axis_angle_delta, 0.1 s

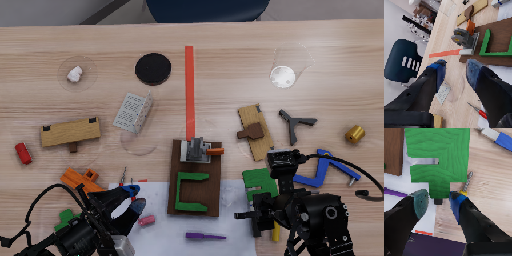R 229 -140 80, 21 16 -96, 12 -98 -13, 23. L 247 90 134, 61 -75 -25, -60 -24 -76, 22. Camera 125 2 814, 33 -1 -94, -3 -100 0

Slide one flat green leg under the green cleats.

right position: 1.4 1.6 0.8; rotation: 0.15 0.00 0.99 9.6; gripper: 1.3
left position: 0.6 -3.0 -0.1; rotation: 0.61 -0.79 0.06 9.0; gripper: 2.1
